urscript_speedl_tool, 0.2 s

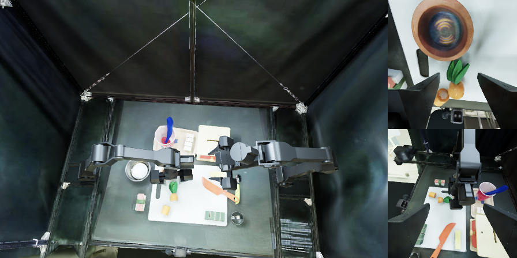R 71 898 216, -76 65 0, -2 -2 100, 86. L -89 1181 201, 2 94 -33, 99 2 11, 59. Camera 1235, 1 93 37, 100 -1 0

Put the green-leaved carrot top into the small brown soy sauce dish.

speedl(in_tool([0.000, 0.000, 0.000, 0.00, 0.00, 0.00]), a=5) # right
rq_move(0) # right
speedl(in_tool([0.002, 0.001, 0.051, 0.00, 0.00, 0.00]), a=5) # left
rq_move(77) # left
